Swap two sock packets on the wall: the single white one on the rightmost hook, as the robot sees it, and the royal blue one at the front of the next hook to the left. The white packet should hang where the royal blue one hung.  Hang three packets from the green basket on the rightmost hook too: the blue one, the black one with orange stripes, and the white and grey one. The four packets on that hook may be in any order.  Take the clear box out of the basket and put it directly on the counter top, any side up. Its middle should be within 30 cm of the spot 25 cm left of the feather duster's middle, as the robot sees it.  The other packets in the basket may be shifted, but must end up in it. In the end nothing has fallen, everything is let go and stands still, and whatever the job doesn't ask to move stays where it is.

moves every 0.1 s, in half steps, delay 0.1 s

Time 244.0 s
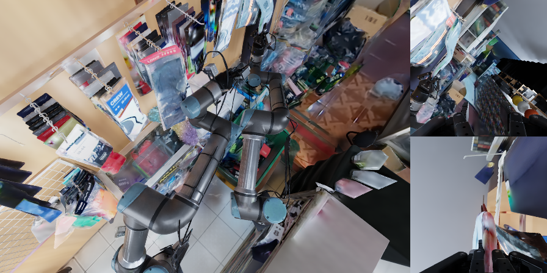C569 R574704487496401517430515570009 L543673393573505568552431449050

R491502506
R491502506
R491502506
R491502506
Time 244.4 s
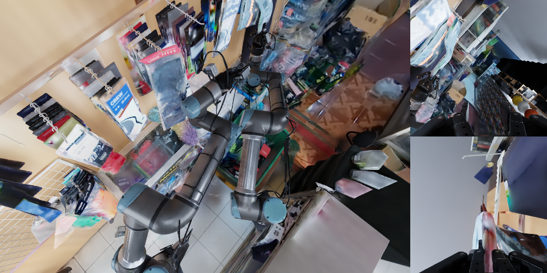C569 R573704487496401517430515570009 L543673393573505568552431449050

R491502506
R491502506
R491502506
R491502506
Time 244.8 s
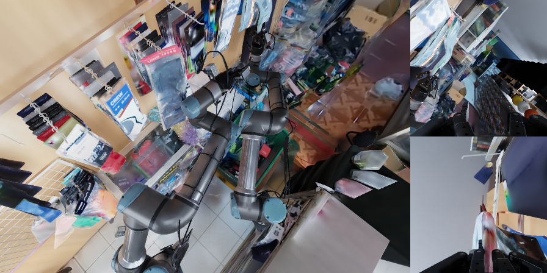C569 R572704488496401517430515570009 L543673393573505568552431449050

R491502506
R492502505
R493502503
R493502503
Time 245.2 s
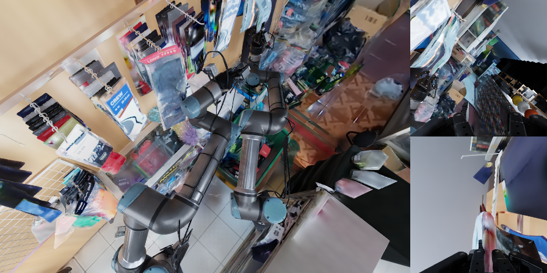C569 R572704489496401517430515570009 L543673393573505568552431449050

R496502502
R496502502
hold
hold
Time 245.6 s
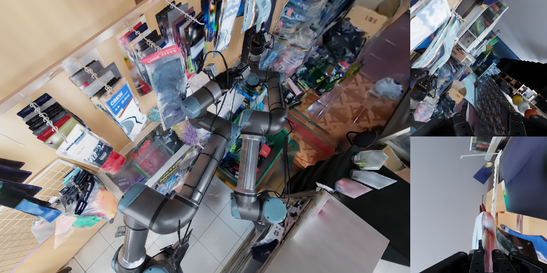C569 R571704489496401517430515570009 L543673393573505568552431449050

hold
hold
hold
hold
R500500500500500500523
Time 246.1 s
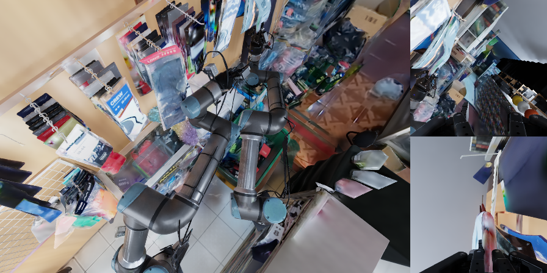C569 R571704489496401517430515570009 L543673393573505568552431449050

R500500500500500500523
R500500500500500500523
R500500500500500500523
R501500498500500500514
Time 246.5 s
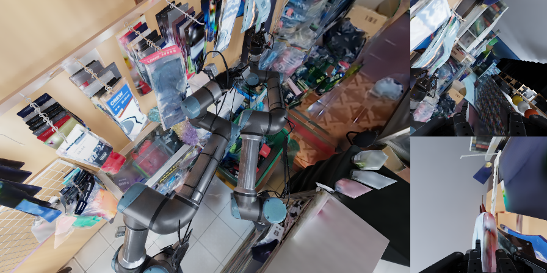C569 R571704489496401517430515570024 L543673393573505568552431449050

hold
hold
hold
R501496498
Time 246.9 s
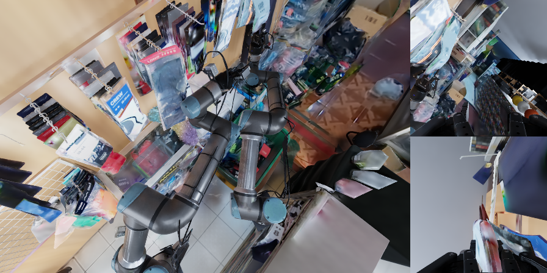C569 R571705489496402517430515570032 L543673393573505568552431449050

R501494498
R501494498
R500494500
hold
